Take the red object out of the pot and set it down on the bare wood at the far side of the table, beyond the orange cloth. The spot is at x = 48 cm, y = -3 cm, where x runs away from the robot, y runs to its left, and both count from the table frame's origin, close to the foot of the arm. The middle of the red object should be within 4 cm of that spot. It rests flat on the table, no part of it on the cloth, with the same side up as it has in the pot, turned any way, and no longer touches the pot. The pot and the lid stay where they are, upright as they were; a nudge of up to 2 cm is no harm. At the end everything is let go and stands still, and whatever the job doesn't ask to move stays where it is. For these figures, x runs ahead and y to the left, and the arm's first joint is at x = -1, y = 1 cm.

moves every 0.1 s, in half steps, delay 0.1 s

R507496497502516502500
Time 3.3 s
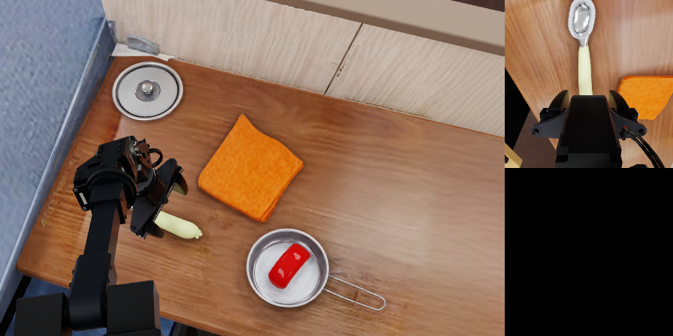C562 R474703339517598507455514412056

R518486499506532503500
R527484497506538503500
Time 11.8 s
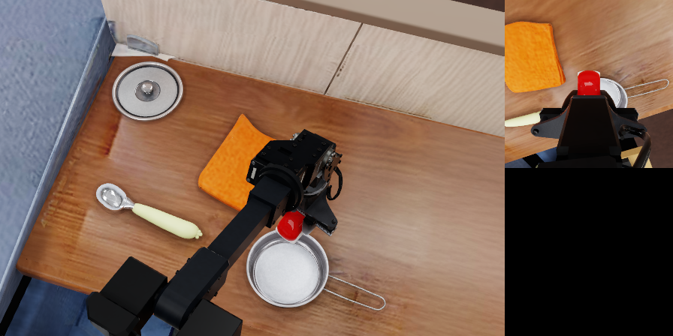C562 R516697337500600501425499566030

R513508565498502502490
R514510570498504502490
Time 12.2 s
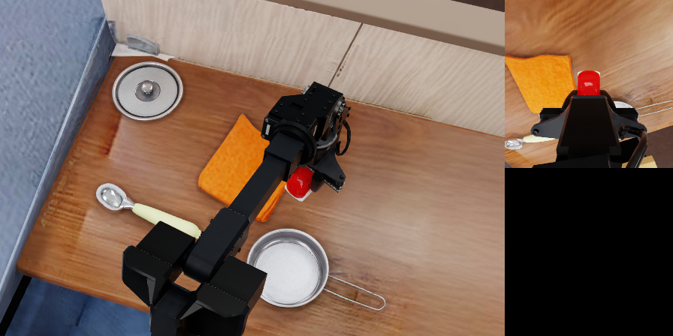C562 R519696351499600501427499568030

R513518567
R513520567498502502490
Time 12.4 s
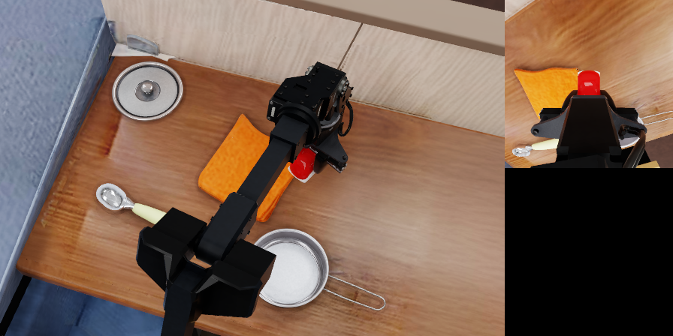C562 R520697358499600501427499569030

R513534563498504502490
R514546557
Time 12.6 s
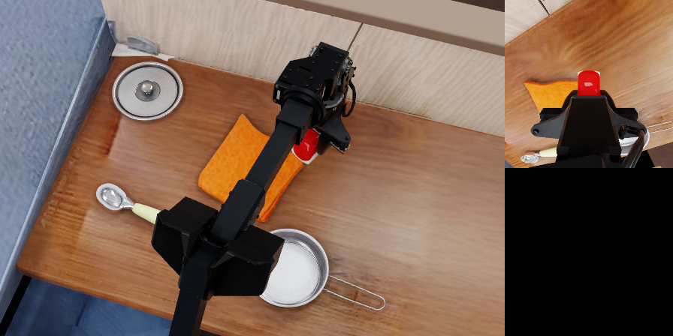C562 R522698364499600502428498570030

R511546551498502502490
R505534531
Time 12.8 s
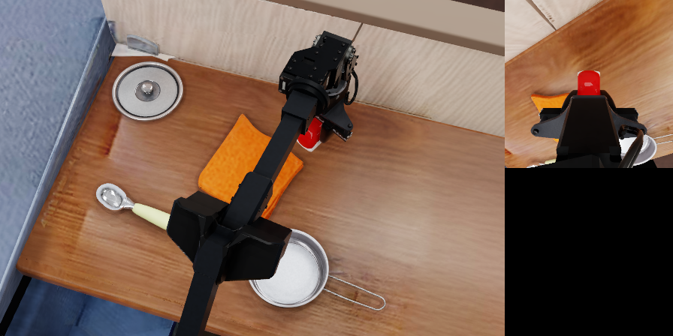C562 R523701370499600501429498570030

R502540514
R503542507
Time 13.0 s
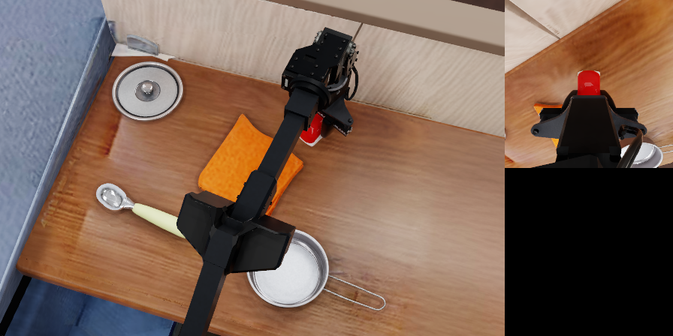C562 R523704373499600501429499570030

R503538507
R501534504
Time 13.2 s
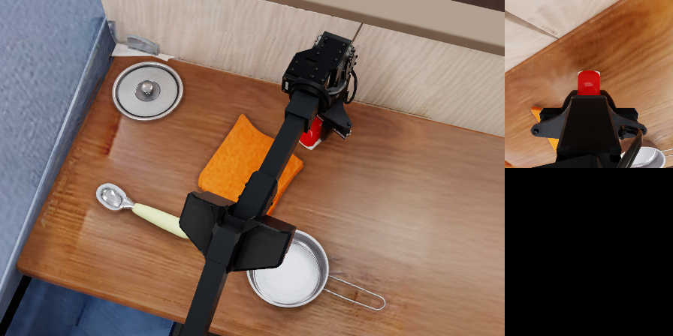C562 R523707373498600499429499571030

R501530506
R499526504
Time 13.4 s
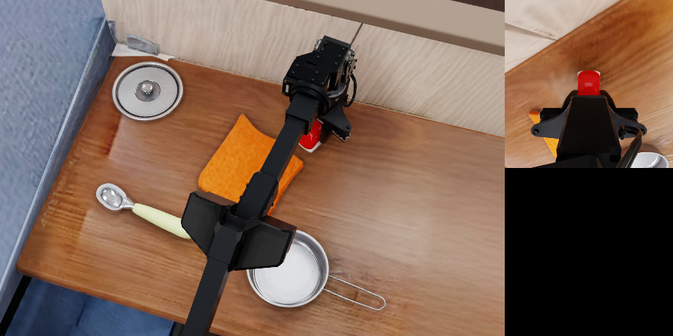C562 R524709373498600499429499571030

R501526504
R501522504
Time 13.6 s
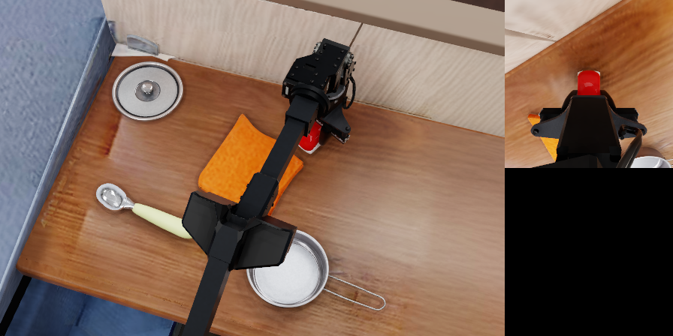C562 R524711374498600500429499571030

R501524504
R501522504
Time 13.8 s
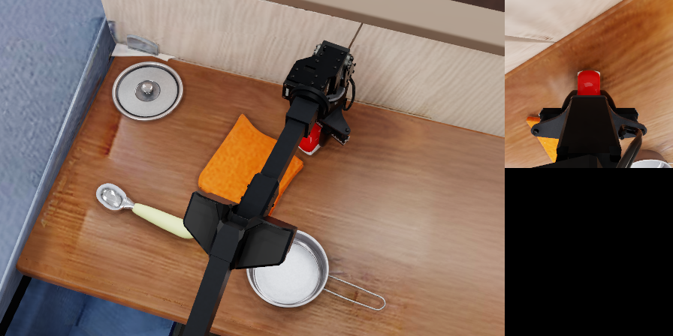C562 R524712374498600499429499571030

R500516502
R500516500
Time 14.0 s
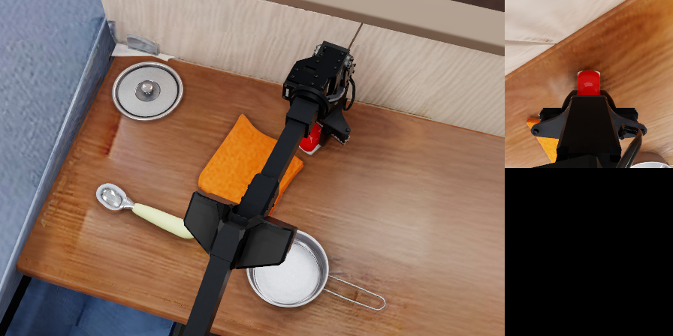C562 R524712374498600500429499571030

R500516500
R500514500
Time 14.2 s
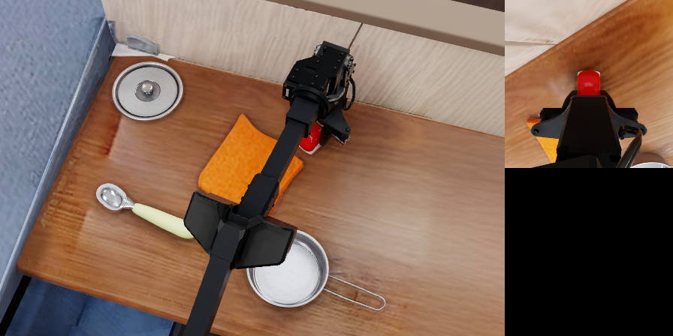C562 R524712375499600500429499571030

R500516500
R498516500
R500514500
R500510498
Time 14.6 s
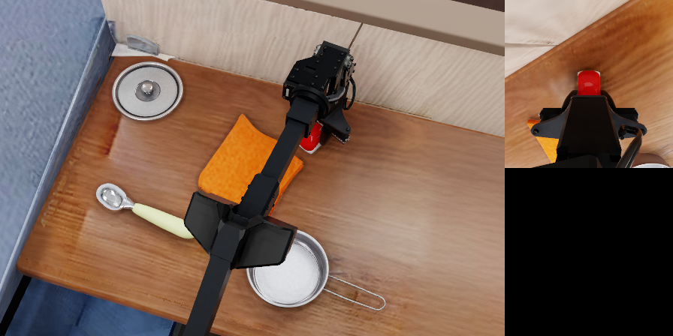C562 R524712375499600501429499571030

R498508500
R500506498
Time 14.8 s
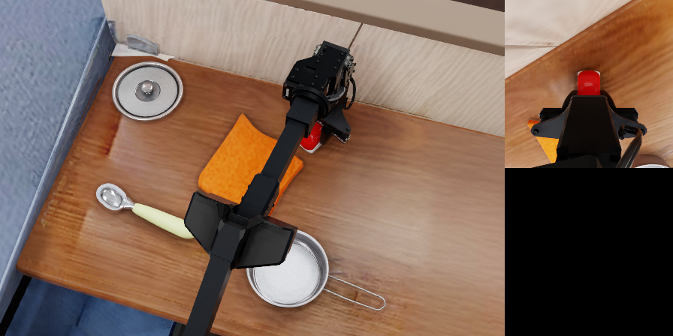C562 R524712375499600501429498571030

R498506500
hold
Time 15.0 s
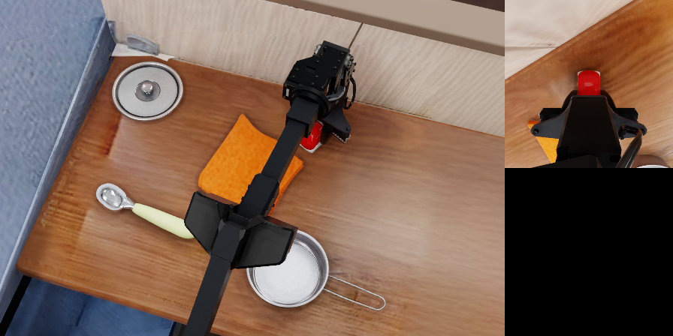C562 R524712375499600502429498571030

hold
hold
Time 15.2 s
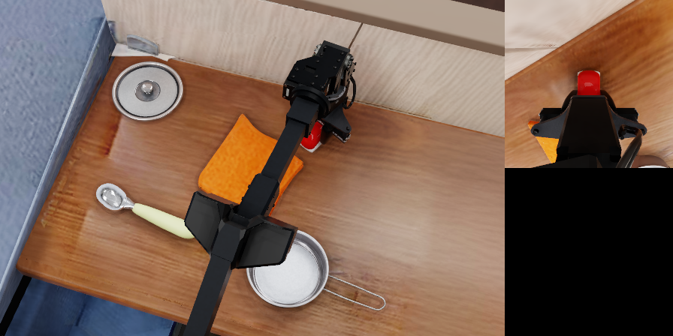C562 R524712376499600502429498571030

hold
R500500500500500500517
R500502498500500500517
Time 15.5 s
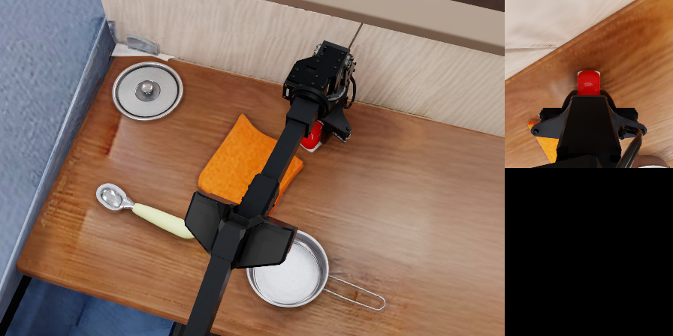C562 R524712376499600502429498571030

R500502500500500500514
R500488502
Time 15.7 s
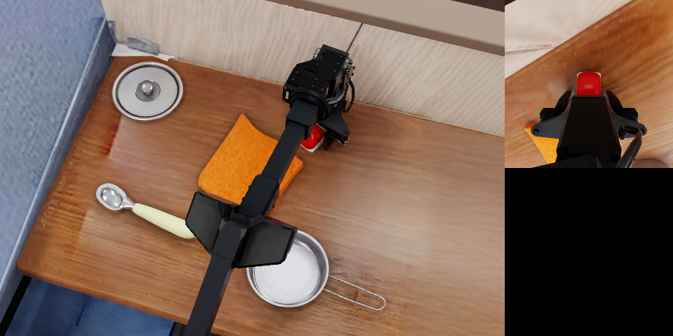C562 R524715375499600501429499570044

R502490500
R502490500
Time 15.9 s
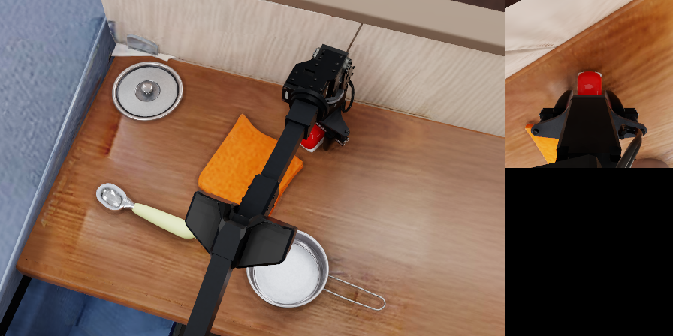C562 R524715375499600501429499570045

R502494500
R498462498500500500511
R499430496500500500511
R493406484502500498506
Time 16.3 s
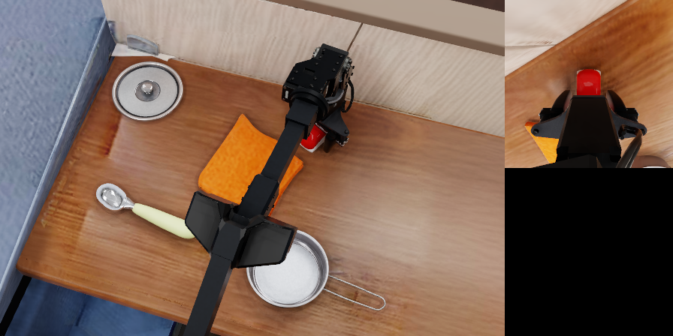C562 R523713374498600498429500570052

R489398472
R492430478
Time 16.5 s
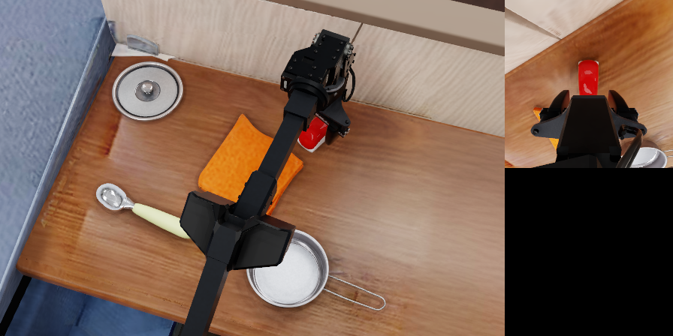C562 R523703373499600500429499570055

R499474492
R503496496
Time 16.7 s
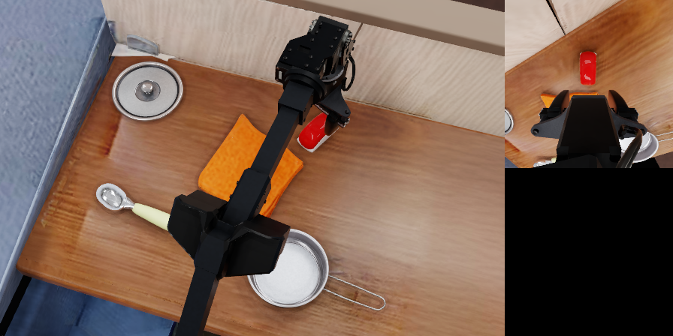C562 R522696372500600503429498570055

R503500496
R503502496
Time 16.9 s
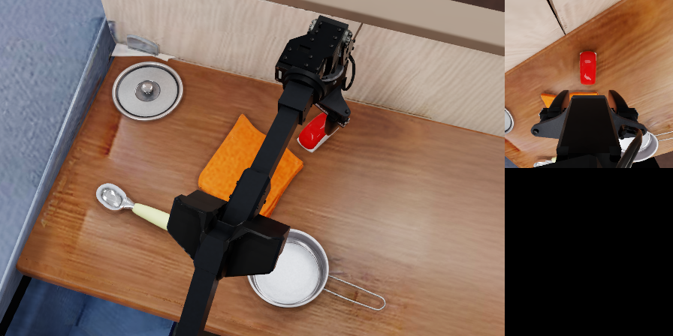C562 R522696372500600503429498570055

hold
R503502496
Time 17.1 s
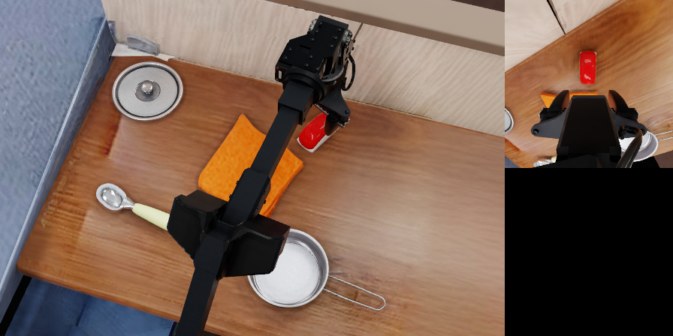C562 R522696372500600503429498570055

hold
hold
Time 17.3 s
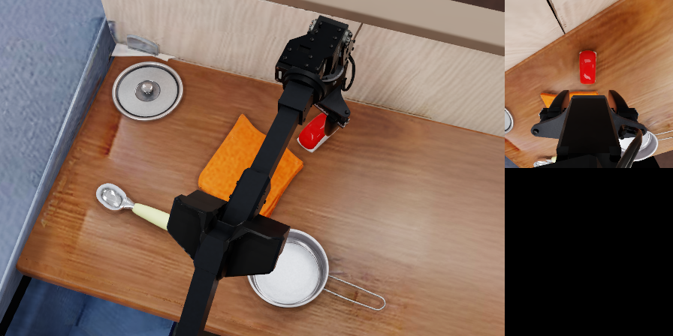C562 R522696372500600502429498570055

hold
hold
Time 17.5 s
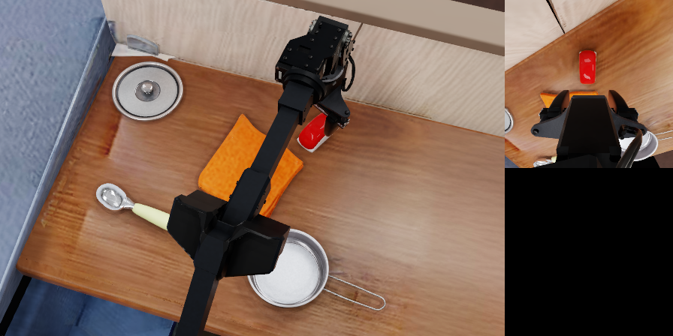C562 R522696372500600502429498570055

hold
hold
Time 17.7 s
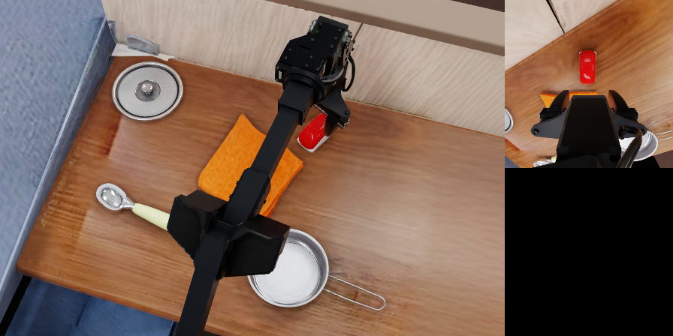C562 R522696372500600502429498570055

hold
hold
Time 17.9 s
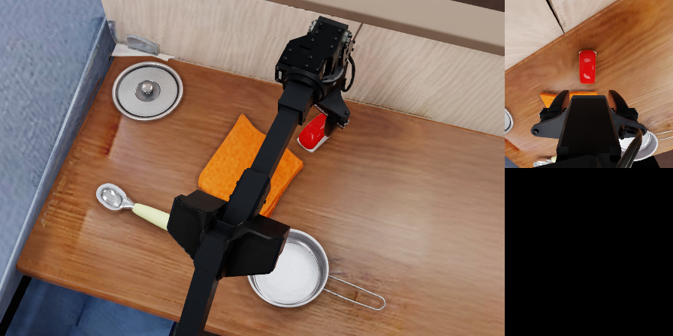C562 R522696372499600502429498570055

hold
hold
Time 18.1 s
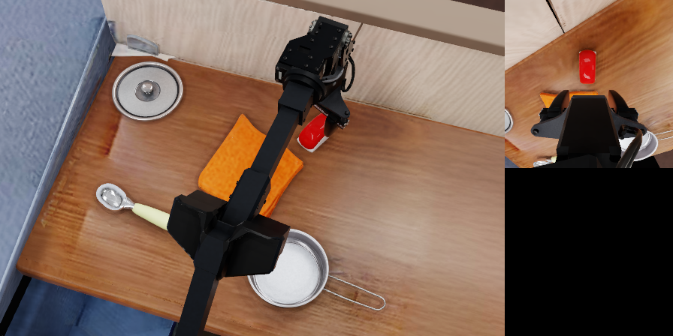C562 R522696372499600502429498570055

hold
hold
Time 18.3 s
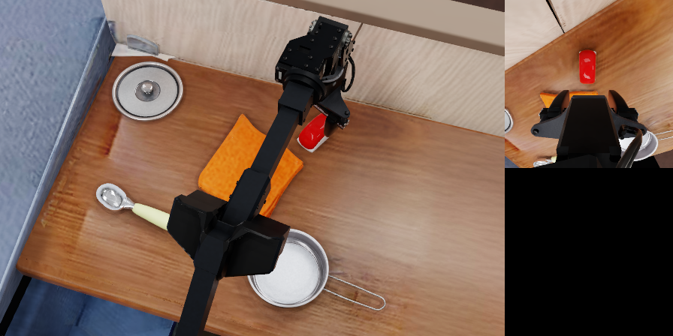C562 R522696372499600502429498570055

hold
hold
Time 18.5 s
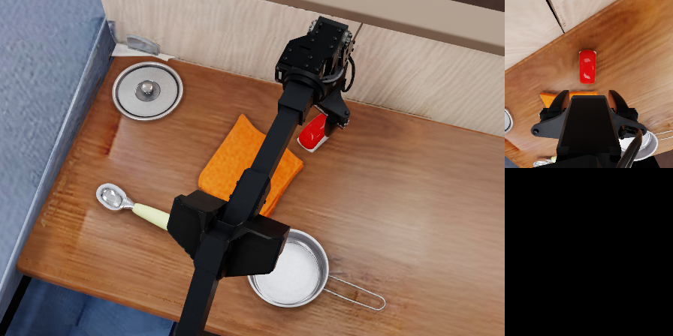C562 R522696372499600502429498570055

done
